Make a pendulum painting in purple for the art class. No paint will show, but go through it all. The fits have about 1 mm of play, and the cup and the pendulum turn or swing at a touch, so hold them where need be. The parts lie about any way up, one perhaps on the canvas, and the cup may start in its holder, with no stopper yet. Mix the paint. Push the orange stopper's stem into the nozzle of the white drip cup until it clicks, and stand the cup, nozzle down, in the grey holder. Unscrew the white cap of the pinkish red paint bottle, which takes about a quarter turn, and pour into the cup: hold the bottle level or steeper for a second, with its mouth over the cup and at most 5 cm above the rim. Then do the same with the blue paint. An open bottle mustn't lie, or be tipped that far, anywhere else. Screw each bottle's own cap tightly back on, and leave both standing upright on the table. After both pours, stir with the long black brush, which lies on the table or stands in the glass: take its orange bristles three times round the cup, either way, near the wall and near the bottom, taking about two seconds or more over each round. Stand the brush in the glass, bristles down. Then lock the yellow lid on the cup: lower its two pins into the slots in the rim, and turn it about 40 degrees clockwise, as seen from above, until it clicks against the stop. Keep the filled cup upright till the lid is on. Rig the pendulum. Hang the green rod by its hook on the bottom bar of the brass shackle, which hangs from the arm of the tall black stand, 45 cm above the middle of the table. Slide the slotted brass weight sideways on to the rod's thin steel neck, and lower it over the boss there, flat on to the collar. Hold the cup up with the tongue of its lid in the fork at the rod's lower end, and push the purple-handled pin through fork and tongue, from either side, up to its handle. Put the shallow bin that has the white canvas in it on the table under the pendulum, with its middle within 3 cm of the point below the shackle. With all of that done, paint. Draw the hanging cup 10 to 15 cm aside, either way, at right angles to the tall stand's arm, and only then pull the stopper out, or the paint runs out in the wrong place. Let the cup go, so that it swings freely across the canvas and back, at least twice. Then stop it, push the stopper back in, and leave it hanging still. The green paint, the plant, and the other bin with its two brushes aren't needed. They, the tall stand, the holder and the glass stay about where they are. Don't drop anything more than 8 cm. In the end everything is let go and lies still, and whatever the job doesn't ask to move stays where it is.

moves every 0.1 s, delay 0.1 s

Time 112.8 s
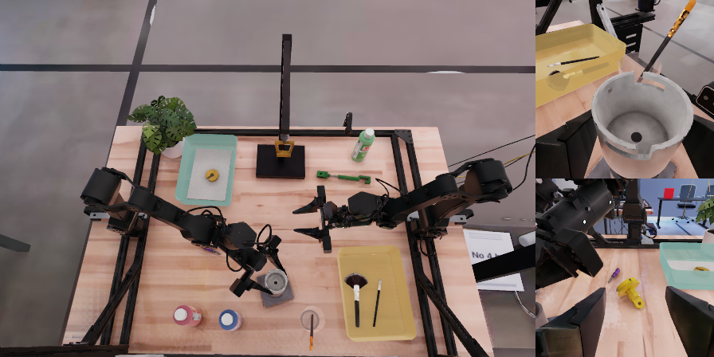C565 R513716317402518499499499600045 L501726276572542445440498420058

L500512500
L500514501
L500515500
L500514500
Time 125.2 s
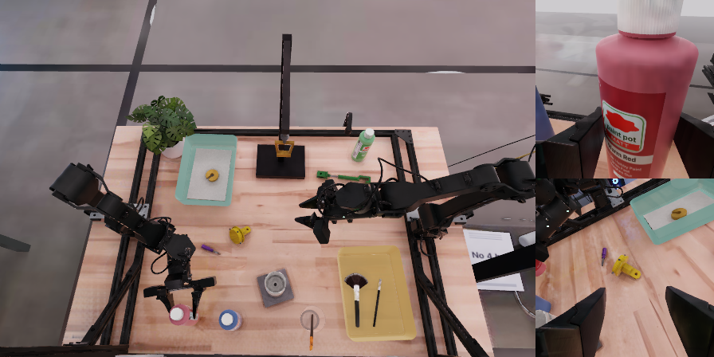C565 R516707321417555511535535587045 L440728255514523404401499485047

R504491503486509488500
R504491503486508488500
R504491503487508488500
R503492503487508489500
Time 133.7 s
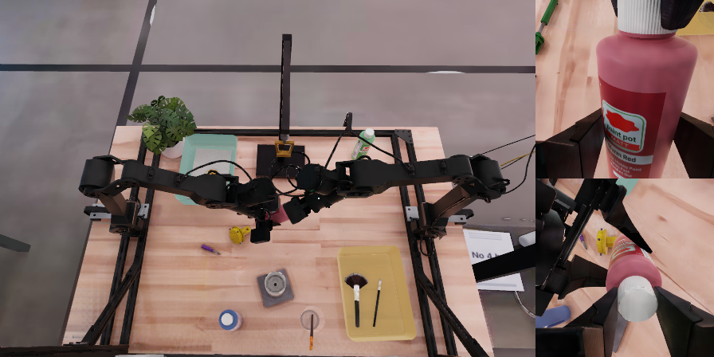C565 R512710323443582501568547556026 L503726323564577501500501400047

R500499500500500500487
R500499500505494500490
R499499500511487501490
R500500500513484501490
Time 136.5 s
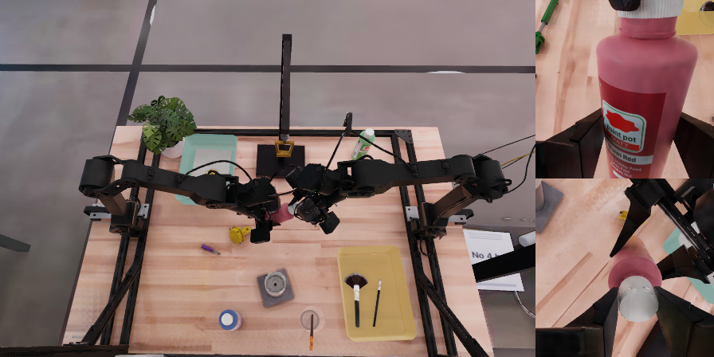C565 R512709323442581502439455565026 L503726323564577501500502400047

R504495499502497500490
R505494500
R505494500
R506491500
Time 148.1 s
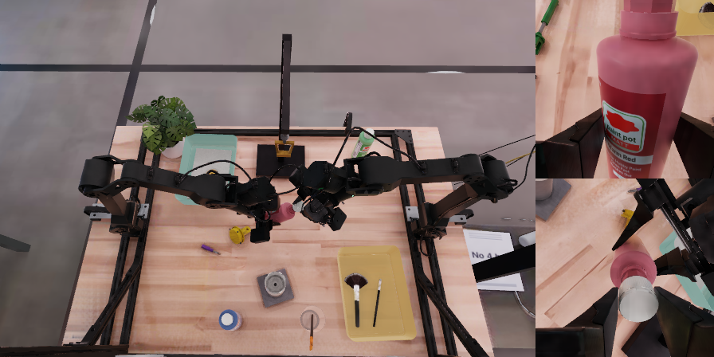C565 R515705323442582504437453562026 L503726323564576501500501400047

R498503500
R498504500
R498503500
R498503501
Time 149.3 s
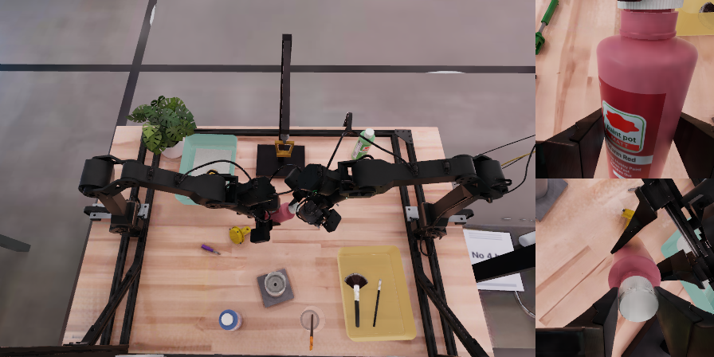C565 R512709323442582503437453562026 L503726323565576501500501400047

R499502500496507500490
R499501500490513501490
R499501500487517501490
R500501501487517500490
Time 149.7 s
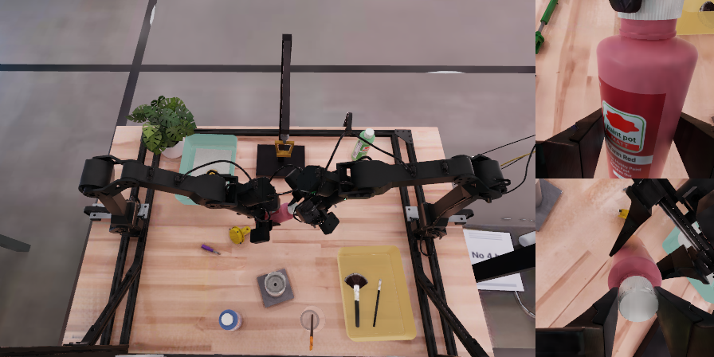C565 R512709323442582504447459575026 L503726323564577501500501400047

R499500501488516500490
R499501500487516500490
R499500500487517501490
R499501500487517501490
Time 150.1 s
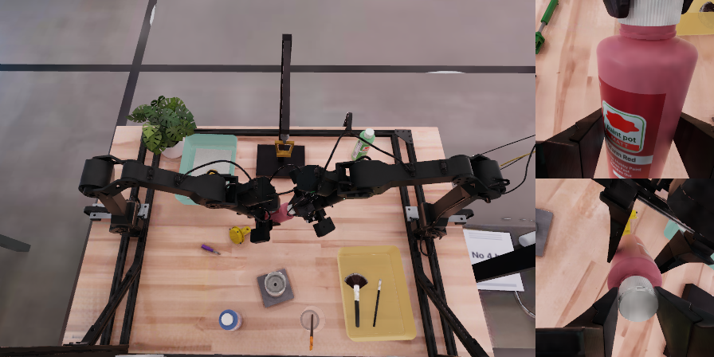C565 R512710323443582503467473591026 L503726323564576501500501400047

R499501501488516500490
R499500501488516500490
R498499500488516501490
R499501500487517501490
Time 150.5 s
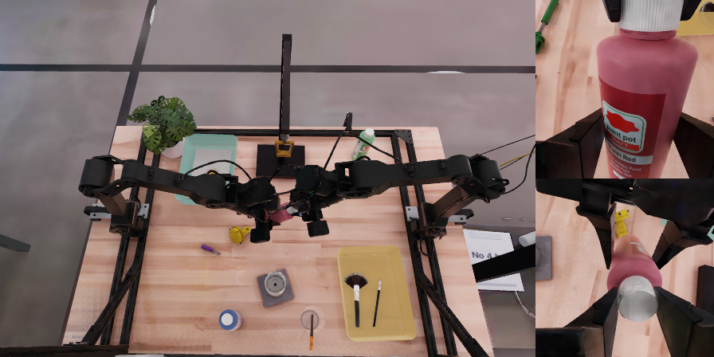C565 R511710323443582503492491599026 L503726323564576501500501400047

R499501500487517500490
R499500501487516500490
R500499501487516500490
R499499500488516501490
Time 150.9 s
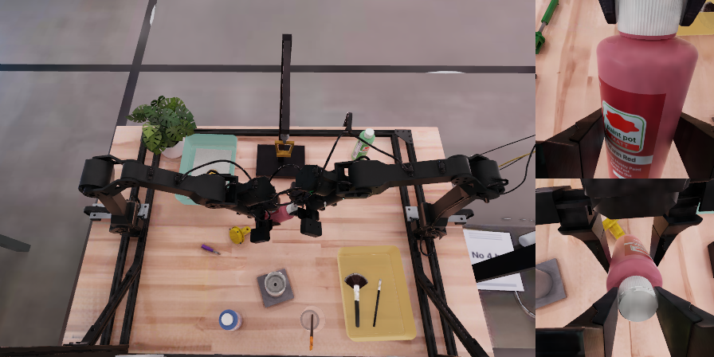C565 R511710323443582502513506599026 L503726323564576501500501400047

R499499500488517501490
R500500500487517501490
R500500500487516500490
R499499501487516500490
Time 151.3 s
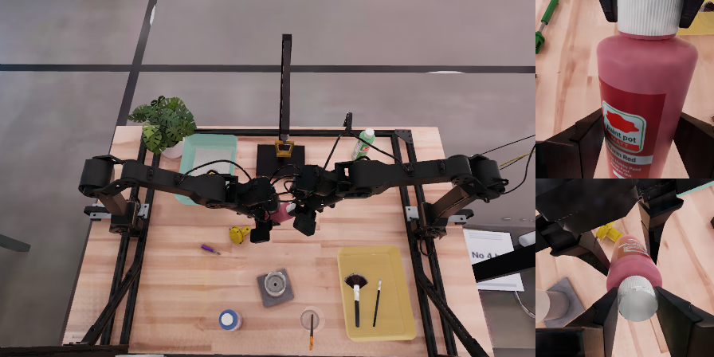C565 R511710323443582502536522591026 L503726323564577501500501400047

R499498501488516501490
R500500501488517501490
R500500500487517500490
R500499501487516500490
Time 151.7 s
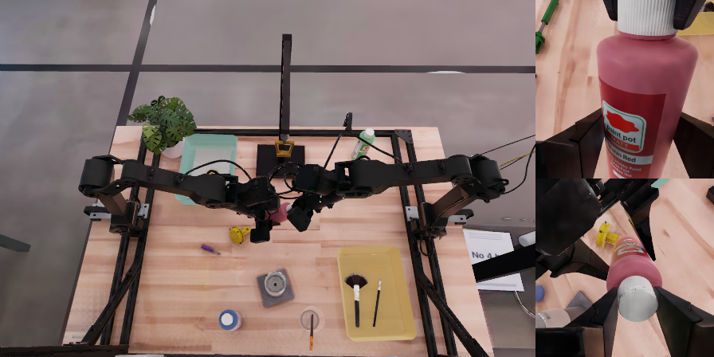C565 R511710323443582502555536575026 L503726323564577501500501400047

R499499501487516501490
R500500501488517501490
R500500501488517500490
R500500501487517500490
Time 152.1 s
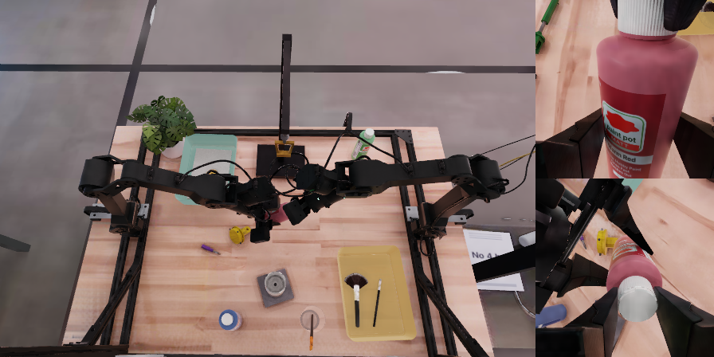C565 R511710323443582501570547554026 L503726323564577501499501400047

R499499501487516501490
R500500502487517500490
R500500501493510500490
R499499501498504500490
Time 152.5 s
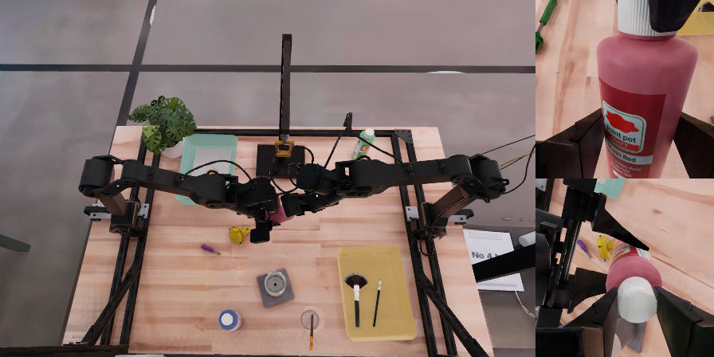C565 R511710323443582500578554531026 L503726323564576500499501400047

hold
hold
hold
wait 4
R500500501500500500524
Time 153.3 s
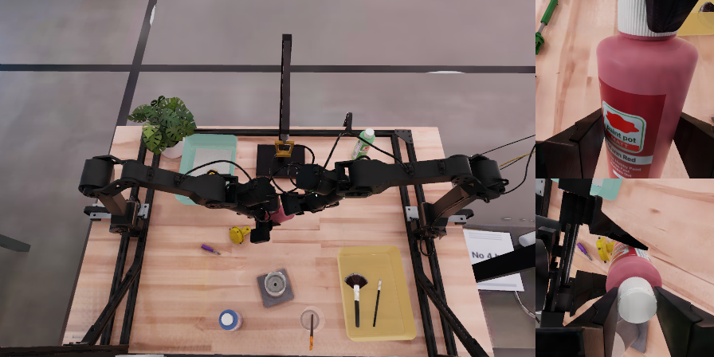C565 R511710323443582501578554531026 L503726323564576501499501400047

R500500501500500500524
R500500500500500500519
hold
hold
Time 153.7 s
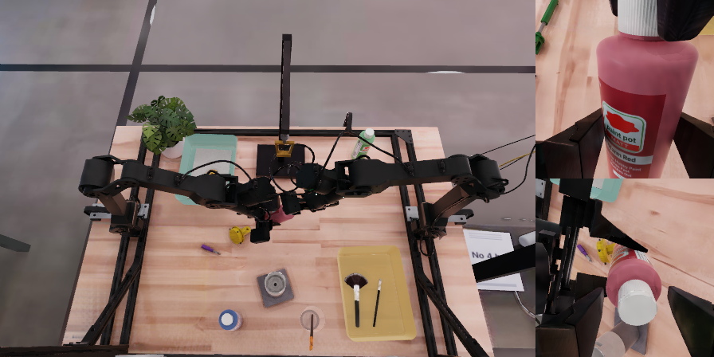C565 R511710324443582502578554531049 L503726323564576501500501400047

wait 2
R504495500
R508491500
R509488500
R509487500
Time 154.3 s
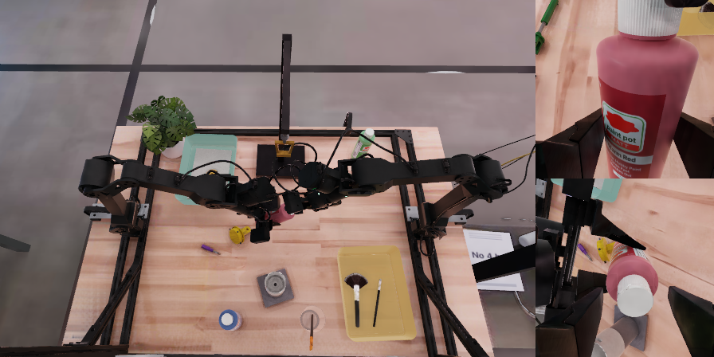C565 R513707324443582502578554531049 L503726323564576501500501400047

R507492500
R506492500
R508491500
R509487500
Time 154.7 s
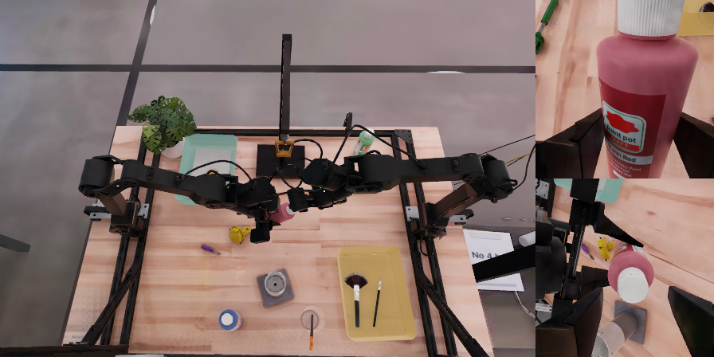C565 R516703324443582502579554531049 L503726323564576501500501400047

R509487500
R506492500
R503497500
hold
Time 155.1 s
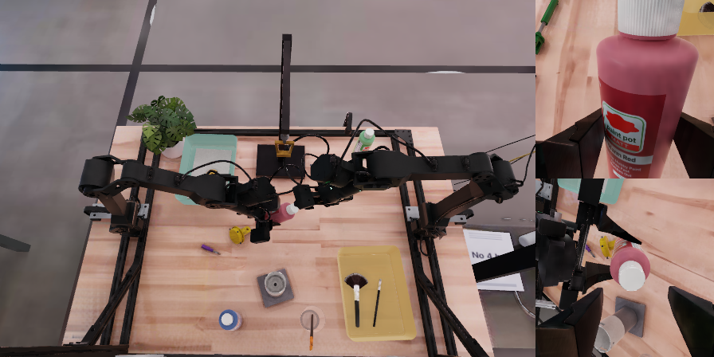C565 R518700324443582502578554531049 L503726323564576501500501400047

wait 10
L497500491499504500490
L488498467497513498490
L473496437494525496490
L456495417491534495490
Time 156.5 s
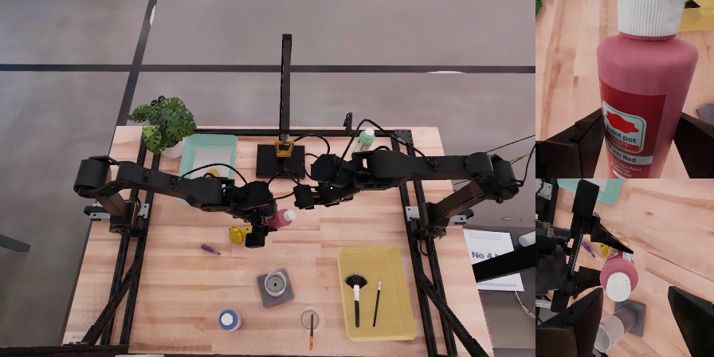C565 R518700324443582502578554531049 L498725311565575487483497401047

L441495411489540494490
L430496416489541493490
L429496429489538493490
L438498449491531494490
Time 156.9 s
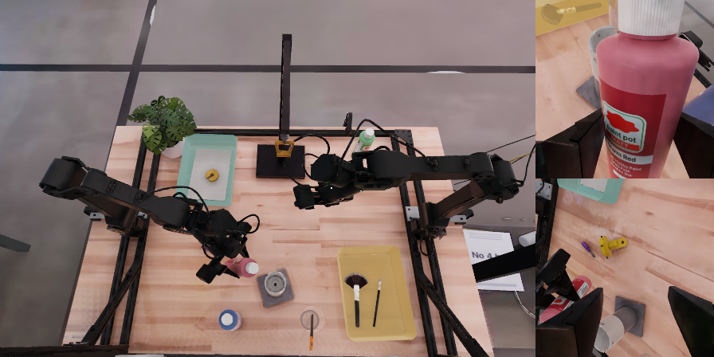C565 R518700324443582502578554531049 L471723279551564442434486426047

L459498470494520496490
L483499488498508498490
L497500498
hold
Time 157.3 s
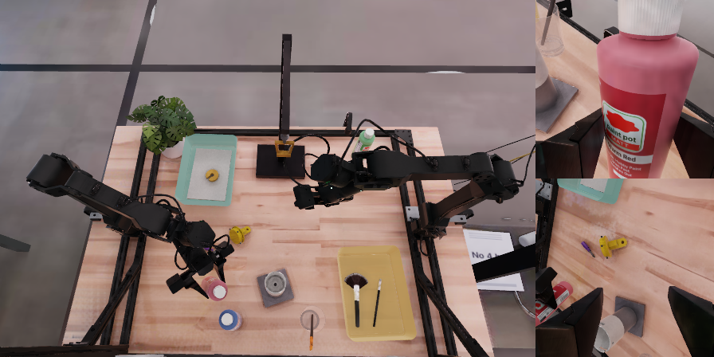C565 R518700324443582502578554531049 L460722272543559431422485439047

hold
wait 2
L497501495499503499490
L488505484497510498490
L476509472493520496490
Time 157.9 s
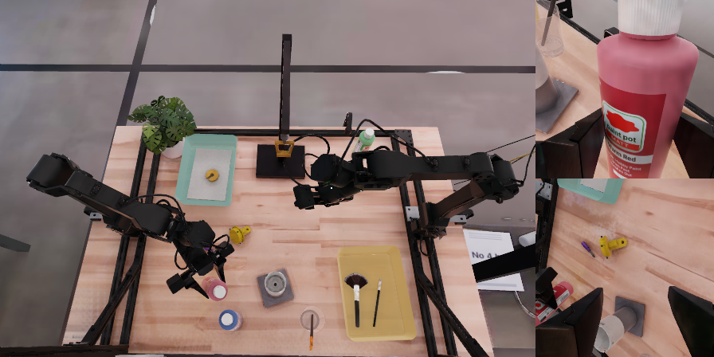C565 R518700324443582502578554531049 L459723270540557428419485443047

L462514463490529494490
L450514462488534492490
L441512466487536491490
L438509475486535491490
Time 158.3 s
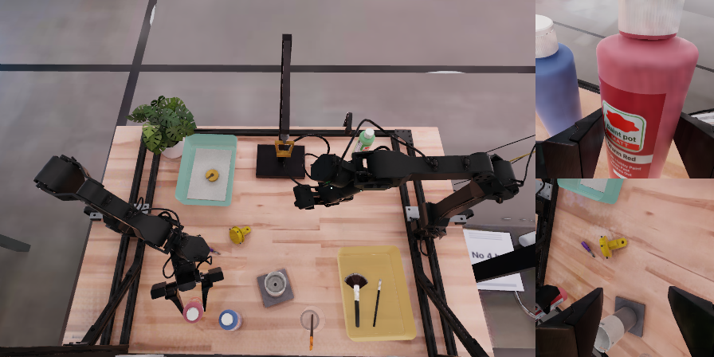C565 R518700324443582502578554531049 L440728256508541409402487486047

L441506484486531493490
L451503492488525494490
L469501497493515497490
L487501500498506499490
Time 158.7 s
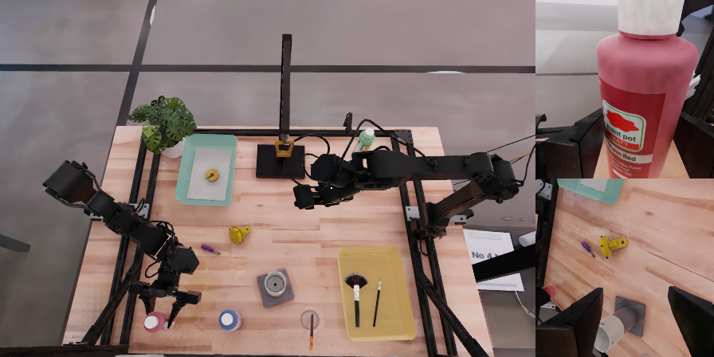C565 R518700324443582502578554531049 L421729253478525406402496522047

L498501500
hold
hold
hold
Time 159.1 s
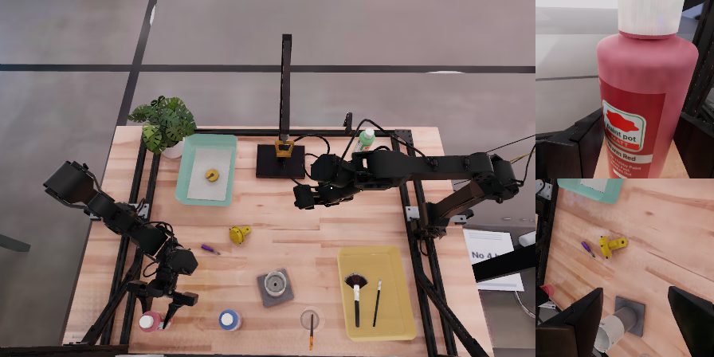C565 R518700324443582502578554531049 L421729253478525406403496522047

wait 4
L500506500
L500512500
L499516500
L499515500
L499515501
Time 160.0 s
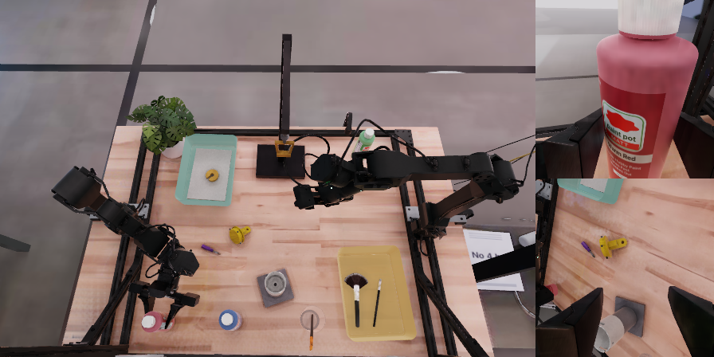C565 R518700324443582502578554531049 L421734253478525406403497522047

L500514501
L500509500500500501529
L500503500500500500529
L499502501501500501522
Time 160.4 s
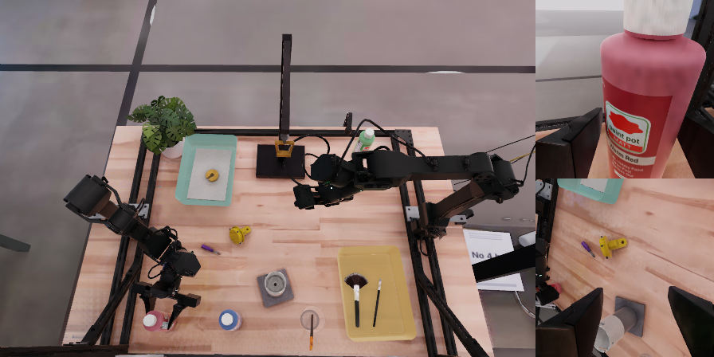C565 R518700324443582502578554531049 L421738253477524406403497523071

L499501500500500501505
hold
hold
hold
